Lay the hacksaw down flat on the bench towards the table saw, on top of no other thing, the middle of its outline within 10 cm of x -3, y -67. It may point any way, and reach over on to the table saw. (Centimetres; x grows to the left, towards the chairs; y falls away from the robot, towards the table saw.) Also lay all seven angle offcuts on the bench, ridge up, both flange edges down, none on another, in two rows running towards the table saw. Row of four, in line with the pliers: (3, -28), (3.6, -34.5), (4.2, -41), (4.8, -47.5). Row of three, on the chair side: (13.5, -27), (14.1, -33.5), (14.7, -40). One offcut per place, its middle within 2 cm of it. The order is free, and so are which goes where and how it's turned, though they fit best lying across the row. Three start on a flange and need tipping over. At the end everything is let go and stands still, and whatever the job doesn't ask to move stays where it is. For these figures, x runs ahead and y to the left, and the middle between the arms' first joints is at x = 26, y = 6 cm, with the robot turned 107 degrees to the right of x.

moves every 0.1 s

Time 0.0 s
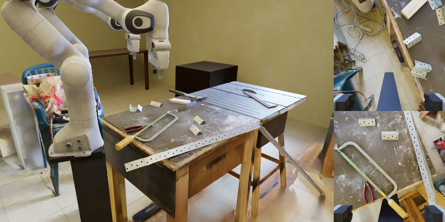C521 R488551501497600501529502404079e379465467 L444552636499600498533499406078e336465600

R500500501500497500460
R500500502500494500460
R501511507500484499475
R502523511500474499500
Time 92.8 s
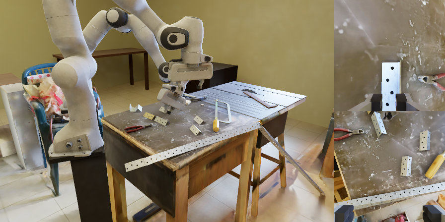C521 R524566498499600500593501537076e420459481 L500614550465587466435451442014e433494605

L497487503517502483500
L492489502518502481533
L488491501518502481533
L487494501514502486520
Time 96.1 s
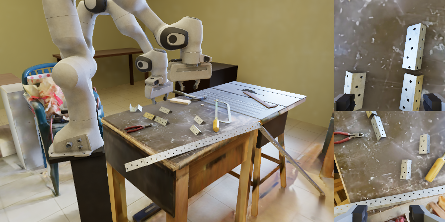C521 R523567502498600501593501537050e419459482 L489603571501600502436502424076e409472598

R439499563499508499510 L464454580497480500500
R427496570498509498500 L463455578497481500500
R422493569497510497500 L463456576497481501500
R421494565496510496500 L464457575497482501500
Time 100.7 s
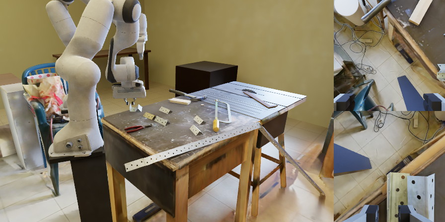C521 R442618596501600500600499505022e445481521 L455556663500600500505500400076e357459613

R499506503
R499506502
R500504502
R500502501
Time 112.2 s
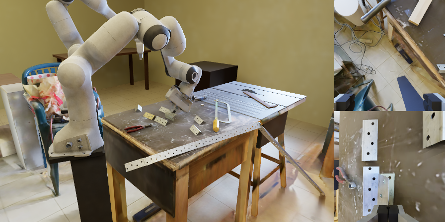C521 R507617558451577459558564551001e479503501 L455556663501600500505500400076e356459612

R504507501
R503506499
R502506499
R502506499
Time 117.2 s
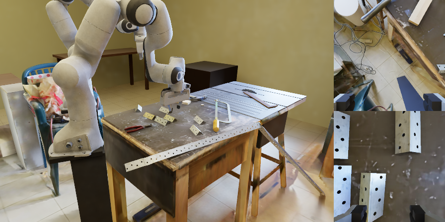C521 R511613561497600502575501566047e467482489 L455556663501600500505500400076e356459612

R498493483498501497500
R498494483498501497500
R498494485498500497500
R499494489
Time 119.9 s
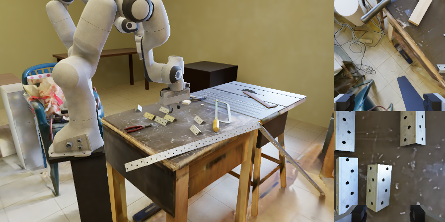C521 R511612555500600500576500565047e464479488 L455556663501600500505500400076e356459612

R533499448500514500500
R543498430501519500500
R548497421501522500500
R548495419501523501500
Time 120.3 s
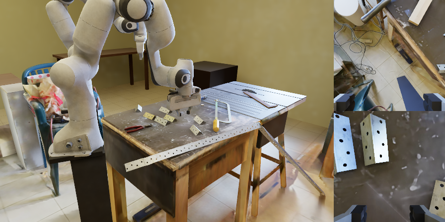C521 R524613536501600499587500550047e465479481 L455556663501600500505500400076e356459612

R546493421501522501500
R538493435502518501500
R531493448502515501500
R517494470502510501500
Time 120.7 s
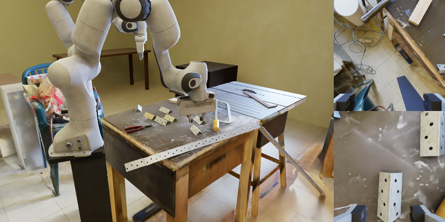C521 R536612517501600499594499534047e466480474 L455556663501600500505500400076e356459612

R507495487502506502500
R500497498502502502500
R498497502
R497497502
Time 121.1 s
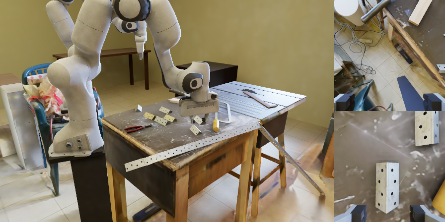C521 R538612513502600499595499531047e466480473 L455556663501600500505500400076e356459612

R497497502
R498497501
R498497501
R498497500
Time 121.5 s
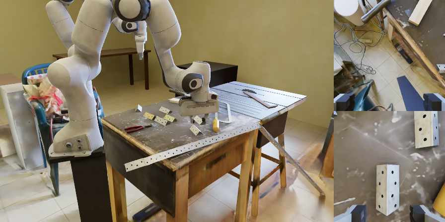C521 R538612514500600501595500530047e466480473 L455556663501600500505500400076e356459612

R499497499
R499497499
R500497498
R500497498
R500497498
R500497498
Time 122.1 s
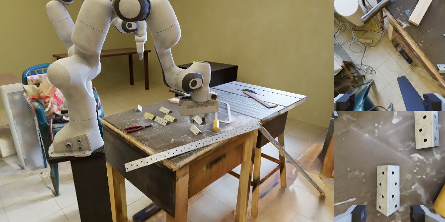C521 R538612514500600501595500530047e465480473 L455556663501600500505500400076e356459612

R499498499
R499499499
hold
hold
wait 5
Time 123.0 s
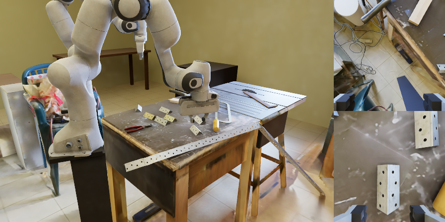C521 R538611513500600500595500530047e465479473 L455556663501600500505500400076e356459612

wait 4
R500503501
R499506502
R500517502
R500528502
R502537503
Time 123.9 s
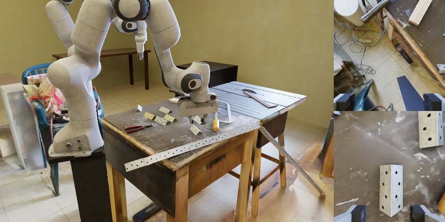C521 R536613513499600500595501530047e466480473 L455556663501600500505500400076e356459612

R503544504
R505540504
R507532505
R510523504
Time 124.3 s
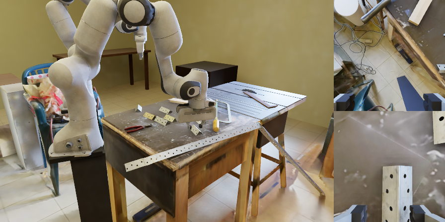C521 R535621513498600501595502531047e469483474 L455556663501600500505500400076e356459612

R511516504
R511513504
R510512504
R509512504
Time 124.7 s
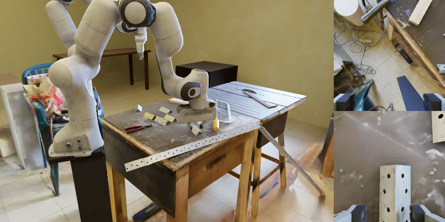C521 R536621513499600501595501530047e470484474 L455556663501600500505500400076e356459612

R508512504
R506510503
R504507501
R502502500
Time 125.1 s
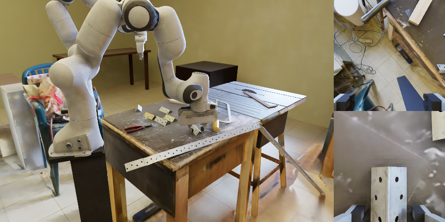C521 R537625514499600501595500530047e473487475 L455556663501600500505500400076e356459612

hold
R499496499
R499496499
R498496499
R498496499
R498496499
R498496499
R498496499
R498496499
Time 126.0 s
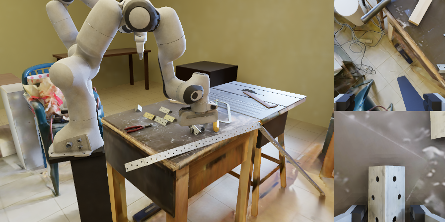C521 R538625514500600501595500530047e473488475 L455556663501600500505500400076e356459612

R498496499
R497497499
R496499499
R496500500
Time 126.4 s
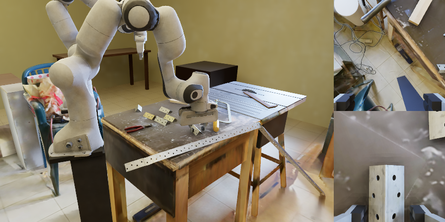C521 R538624514500600500595500530047e473487475 L455556663501600500505500400076e356459612

R497500500
hold
hold
hold
hold
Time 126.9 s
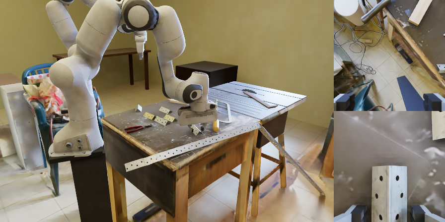C521 R537624514500600500595500530047e473487475 L455556663501600500505500400076e356459612

R501500500500501500481
R501501500500501500481
R501501500500500500492
R500503500500500500505
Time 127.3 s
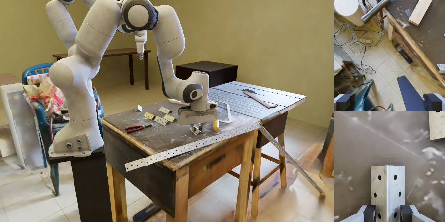C521 R537624514500600500595500530026e472486475 L455556663501600500505500400076e356459612

R499503500
R500503500
R500503500
R501510500
R501513500
R502517501
R502520501
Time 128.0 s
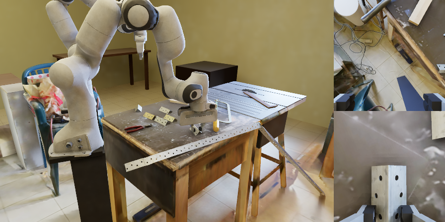C521 R537624514501600500595499530026e472487475 L455556663501600500505500400076e356459612

R501521502
R500521503
R498520508
R496519512
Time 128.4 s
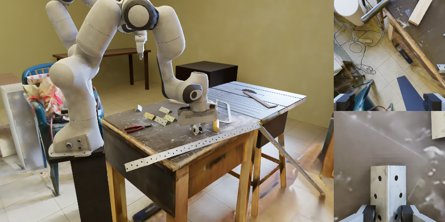C521 R537624514501600500596499530027e473487476 L455556663501600500505500400076e356459612

R493518519
R490517525500499502500
R488517528
R488515528
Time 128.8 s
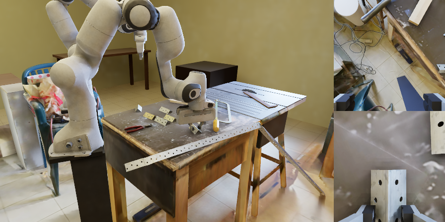C521 R536624518502600500595499530027e473487478 L455556663501600500505500400076e356459612

R487517532500498502500e509512517
R485518539500498502500
R486519537500498502500
R489517531
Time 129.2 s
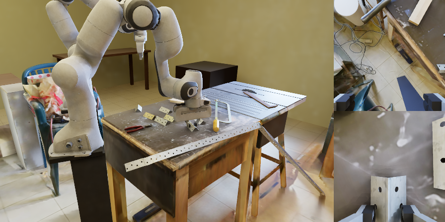C521 R532624528502600500595498531028e472487483 L455556663501600500505500400076e356459612

R492514526
R492516529500499502500e510514515
R490518536500498502500
R491518536500497502500
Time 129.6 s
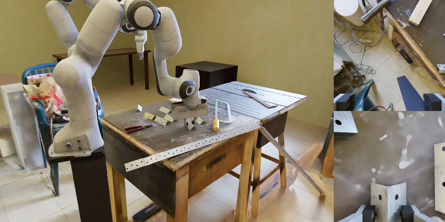C521 R530625535502600500595498532028e472487486 L455556663501600500505500400076e356459612

R494519532500497502500
R496521529500498502500
R497519528500498502500
R496519529500497503500
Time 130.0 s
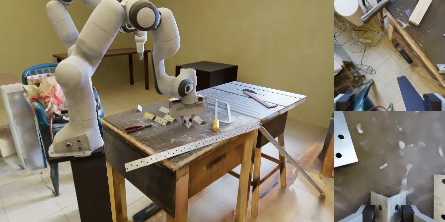C521 R527625543502600500594498535028e472488490 L455556663501600500505500400076e356459612

R495519530499496503500
R494519531499495503500
R494520531500494503500
R493521530500494503500
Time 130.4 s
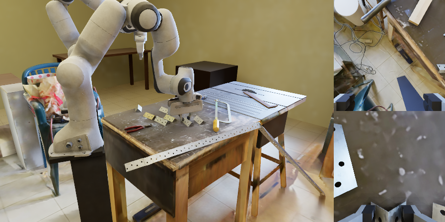C521 R525625550502600500592498539028e472488493 L455556663501600500505500400076e356459612

R492521529500492503500
R491521529500491503500
R490521529500489503500
R489518529500488503500
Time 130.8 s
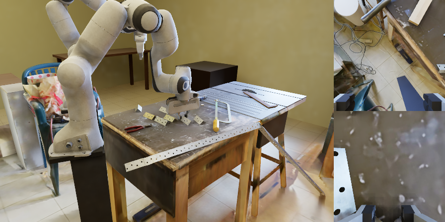C521 R522625558503600500589498546028e472490496 L455556663501600500505500400076e356459612

R488519527499486503500
R488519524499485503500
R492519520500487503500
R497516517500488502500
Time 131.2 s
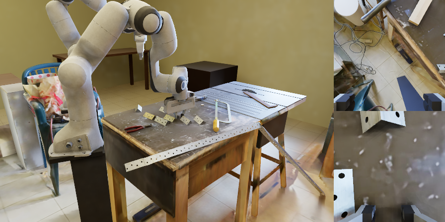C521 R518626562502600499583499555028e472491498 L455556663501600500505500400076e356459612

R496517516500489502500
R495519516500489502500
R494519517501489503500
R494518517501492503500
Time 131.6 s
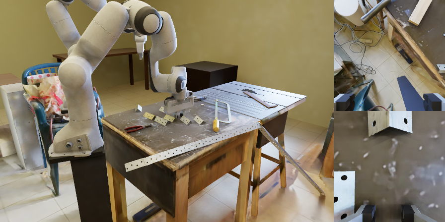C521 R517626564503600499578499563028e472491499 L455556663501600500505500400076e356459612

R493519517501492503500
R492516517501491503500
R493516516501492503500e509515507
R493517515501493503500
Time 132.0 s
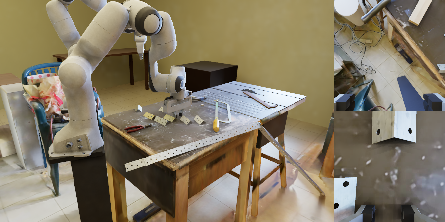C521 R516626566503600499574499567028e472491499 L455556663501600500505500400076e356459612

R496517513501495503500
R497517511501496503500
R497517510501497503500
R497518510501497503500
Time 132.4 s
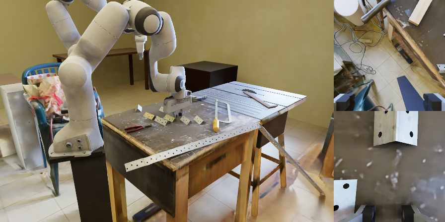C521 R515626566503600499573499568028e472491500 L455556663501600500505500400076e356459612

R500500500500500500500
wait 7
R500492500
R500485500
R500466500
R499449499
R504451488500504502520
